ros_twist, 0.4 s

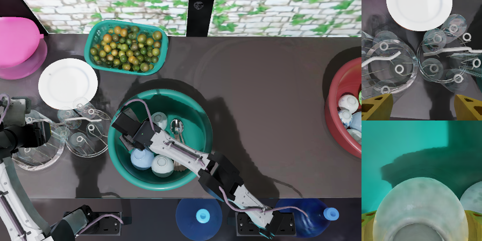R 321 157 60, 33 24 -91, 61 -79 1, 71. L 260 415 311, 48 3 -88, 5 -100 0, 58. Camera 26 -8 1084, 32 0 -95, 0 -100 0

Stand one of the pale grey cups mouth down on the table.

right_twist: {linear: {x: 0.011, y: -0.003, z: 0.140}, angular: {x: -0.01, y: -0.02, z: -0.03}}
right_gripper: {position: 0.031}
left_twist: {linear: {x: 0.000, y: 0.000, z: 0.000}, angular: {x: 0.00, y: 0.00, z: 0.00}}
left_gripper: {position: 0.058}
